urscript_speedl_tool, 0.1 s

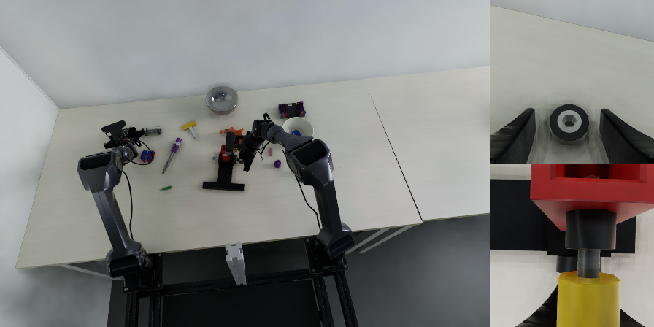R -27 972 543, -33 94 2, 7 0 100, 15. L -524 971 675, -37 51 78, 90 0 44, 52. Camera 998, -1 88 47, 100 1 0

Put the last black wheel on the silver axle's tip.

speedl(in_tool([0.000, 0.000, 0.000, 0.00, 0.00, 0.00]), a=5) # right
rq_move(255) # right
speedl(in_tool([-0.006, -0.001, 0.020, 0.00, 0.00, 0.00]), a=5) # left
rq_move(118) # left
